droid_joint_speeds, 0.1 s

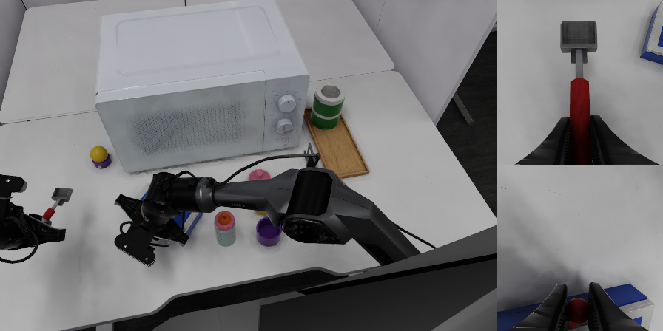R joints 61 137 -110 -9 44 -77, 279 179 37, 24 31 -92, 55 74 39, 16. L joints 26 71 -35 -35 41 70, 264 353 150, 51 -16 -84, -30 -95 -1, 14. Camera -142 37 796, 58 -12 -80, -19 -98 0

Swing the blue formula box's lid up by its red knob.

[-0.03, -0.12, -0.07, 0.04, 0.19, -0.09, 0.86, 0.00, 0.00, 0.00, 0.00, 0.00, 0.00, 1.00]
